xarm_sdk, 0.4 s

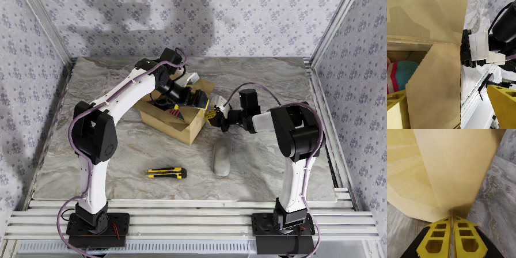R 392 -64 65, 25 88 -39, 96 -28 -2, 0. L 367 -12 170, -3 -64 -76, -38 -70 60, 92. Camera -164 -9 923, 51 0 -86, 0 -100 0
right.set_servo_cartesian([392.3, -64.2, 64.8, -177.2, -66.8, 71.1])
right.set_gripper_position(0)
left.set_servo_cartesian([366.5, -12.0, 170.4, 141.7, -12.9, -18.3])
left.set_gripper_position(843)

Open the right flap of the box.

right.set_servo_cartesian([392.7, -63.0, 65.2, -177.9, -67.0, 71.8])
left.set_servo_cartesian([352.0, -28.1, 222.3, 141.2, -13.0, -18.6])
left.set_gripper_position(848)
